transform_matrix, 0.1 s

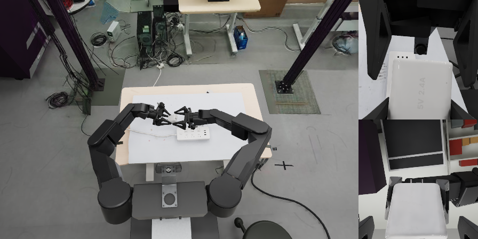R 476 -32 228, 13 96 -23, -98 16 13, 78. L 479 -3 208, -17 -90 -40, -98 11 17, 49. Camera -133 -23 1326, 48 -3 -88, -5 -100 1
right matrix: -0.159 -0.979 0.130 0.476 -0.211 0.163 0.964 -0.032 -0.964 0.126 -0.233 0.228; gripper: 0.078
left matrix: 0.110 -0.978 -0.175 0.479 -0.424 0.113 -0.899 -0.003 0.899 0.173 -0.402 0.208; gripper: 0.049

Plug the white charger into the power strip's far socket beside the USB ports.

right matrix: -0.160 -0.978 0.134 0.477 -0.211 0.167 0.963 -0.033 -0.964 0.126 -0.233 0.227; gripper: 0.076
left matrix: 0.110 -0.979 -0.174 0.479 -0.424 0.112 -0.899 -0.002 0.899 0.173 -0.403 0.207; gripper: 0.006
